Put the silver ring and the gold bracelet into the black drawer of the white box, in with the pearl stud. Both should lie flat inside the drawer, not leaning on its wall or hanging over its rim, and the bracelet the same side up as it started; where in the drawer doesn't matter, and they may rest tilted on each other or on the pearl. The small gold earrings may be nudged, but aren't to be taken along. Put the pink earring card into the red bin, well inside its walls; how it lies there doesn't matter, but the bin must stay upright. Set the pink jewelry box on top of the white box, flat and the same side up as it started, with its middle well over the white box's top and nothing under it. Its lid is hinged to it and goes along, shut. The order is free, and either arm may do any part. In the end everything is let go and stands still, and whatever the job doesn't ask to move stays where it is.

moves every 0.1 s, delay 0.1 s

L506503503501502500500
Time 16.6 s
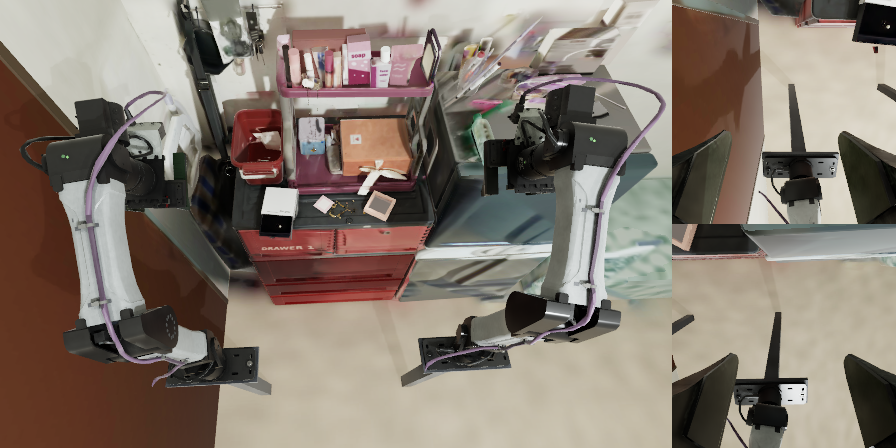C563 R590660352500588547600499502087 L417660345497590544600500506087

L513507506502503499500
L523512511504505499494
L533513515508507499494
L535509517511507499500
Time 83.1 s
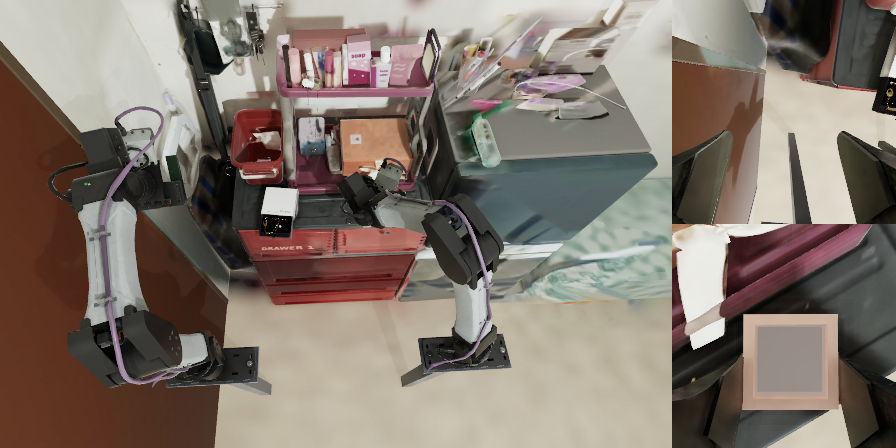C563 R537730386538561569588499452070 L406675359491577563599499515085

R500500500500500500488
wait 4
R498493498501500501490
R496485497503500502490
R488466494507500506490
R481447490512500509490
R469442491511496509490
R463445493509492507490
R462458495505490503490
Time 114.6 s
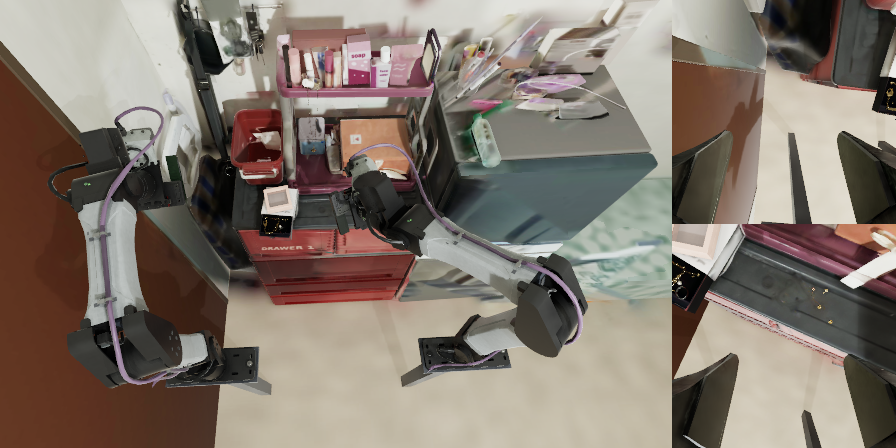C563 R514694362464561571590501544087 L406675359491577563599499515086

R514502494499498497500
R516501495499498497500
R515501495500498497500
R512501495500498498500
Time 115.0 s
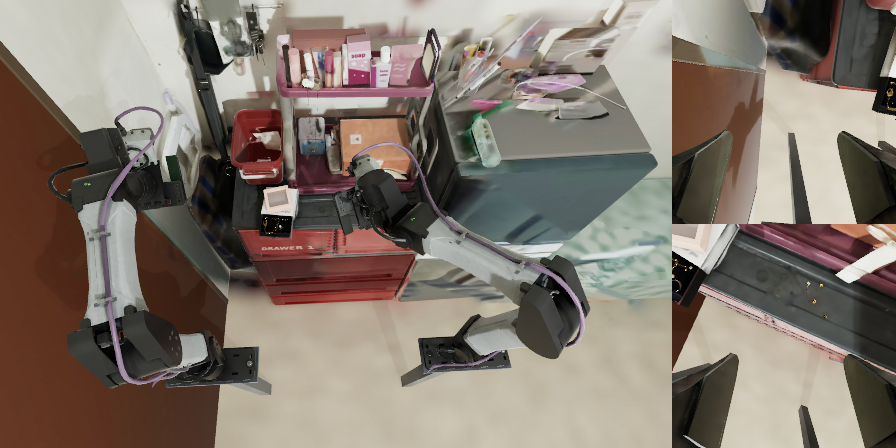C563 R517695362465562570590501545087 L406675359491577563599499515086

R509501494500498498500
R508502494
R507502494
R507501495
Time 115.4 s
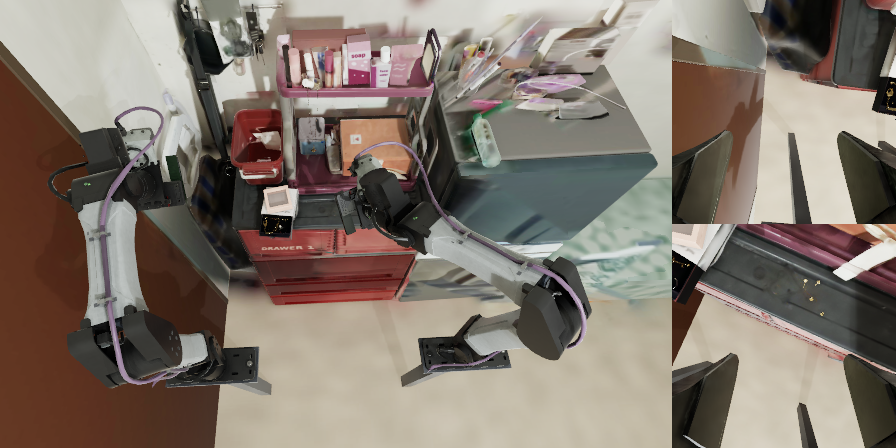C563 R517695362465563569589500545087 L406675359491577563599499515086

R507501495
R507501495
R507501495
R507501495
R507501495
R505500497
R503500499
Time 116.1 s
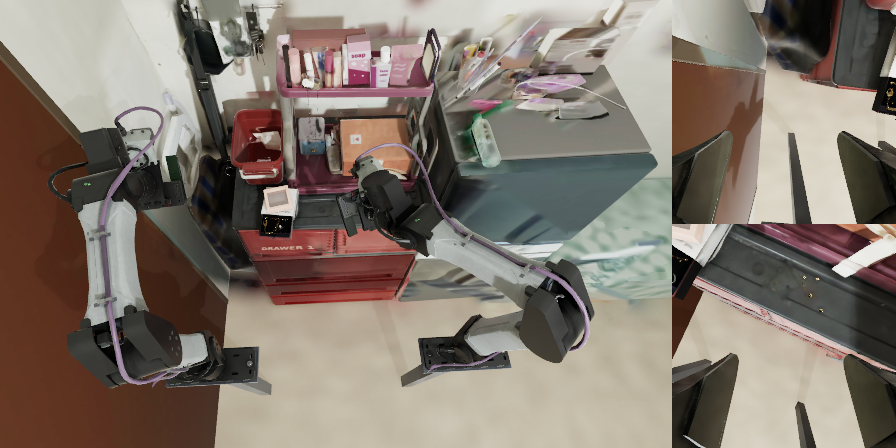C563 R519695361465563569589500546087 L406675359491577563599499515086

hold
hold
hold
hold
hold
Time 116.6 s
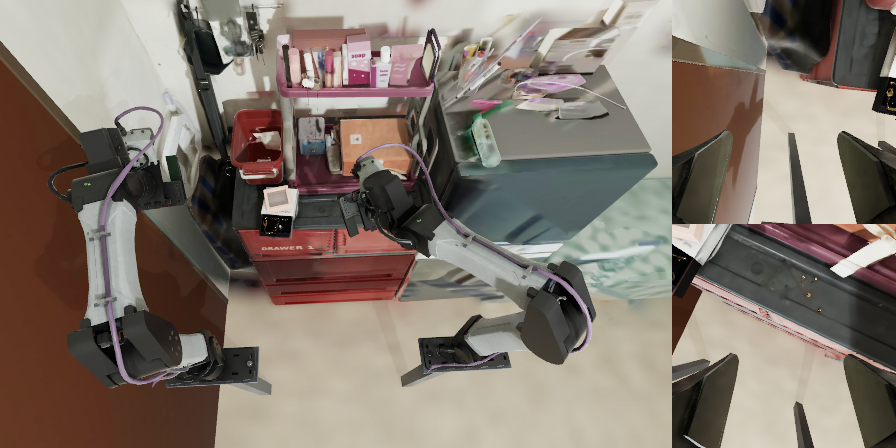C563 R519695361465563569589499546087 L406675359491577563599499515086

hold
hold
hold
hold
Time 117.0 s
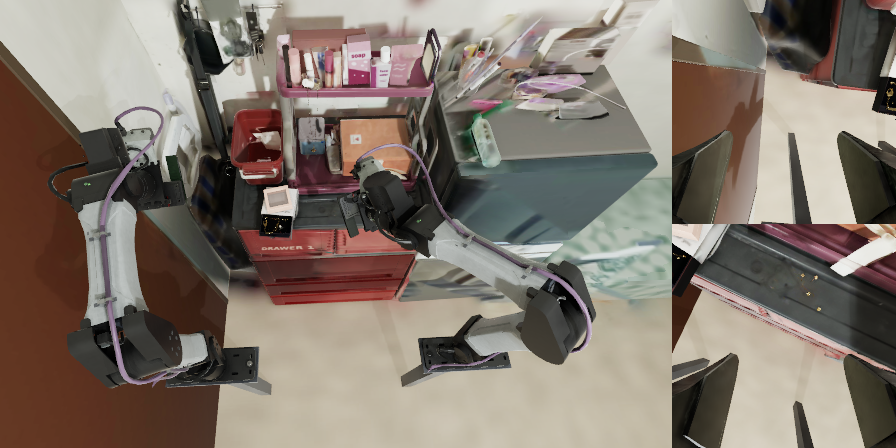C563 R519695361465563569589499546087 L406675359491577563599499515086

hold
hold
hold
hold
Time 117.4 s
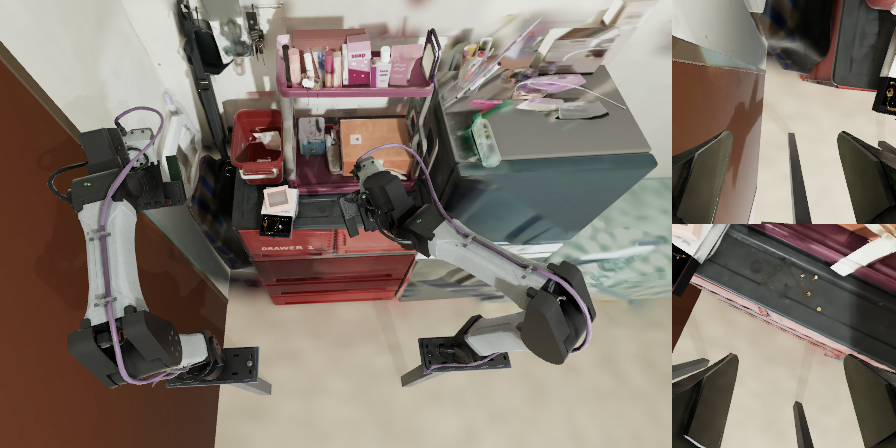C563 R519695361465563569589499546087 L406675359491577563599499515086

hold
hold
hold
hold
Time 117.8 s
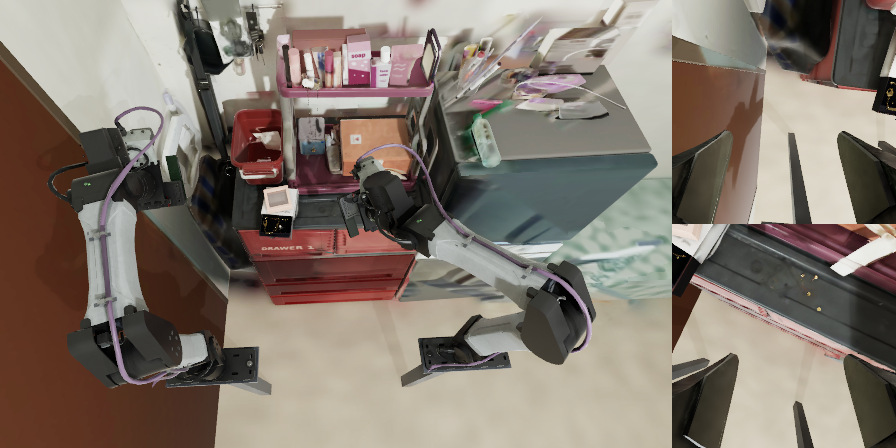C563 R519695361465563569589499546087 L406675359491577563599499515086

done
